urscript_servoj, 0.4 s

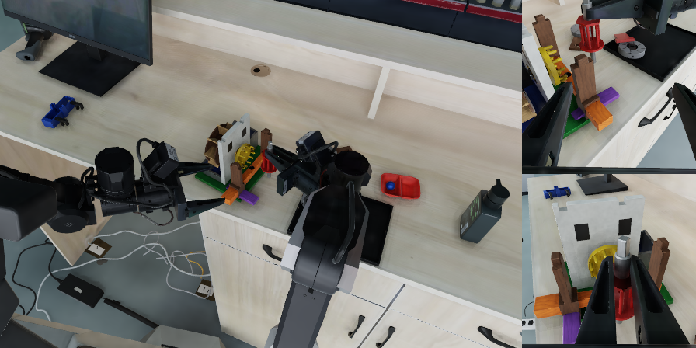R joints -9 109 -35 -68 66 -3, 381 -256 125, 55 83 -1, 83 -55 -1, 12. L joints -60 123 -75 -38 1 0, 285 -161 117, 51 -85 -15, -86 -52 0, 80. Camera -140 -330 704, 62 11 -78, 20 -98 2
servoj([-0.1632, 1.9012, -0.6132, -1.1915, 1.1573, -0.0493]) # right
rq_move(227) # right
servoj([-1.0483, 2.1484, -1.3015, -0.6571, 0.0150, 0.0005]) # left
rq_move(64) # left

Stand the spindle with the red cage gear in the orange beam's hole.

servoj([-0.1541, 1.8988, -0.6178, -1.1975, 1.1529, -0.0525]) # right
rq_move(255) # right
rq_move(63) # left
